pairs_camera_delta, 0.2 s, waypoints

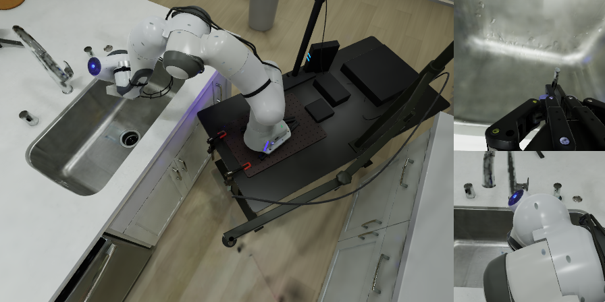R -439 -361 1320, 19 -12 97, -96 -24 16, 8. Camera 1230, 0 -43 -90

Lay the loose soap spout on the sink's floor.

position x=+1 y=+54 z=+69 rotation rx=+0.5 ry=+3.0 rz=+8.1 grip=-8
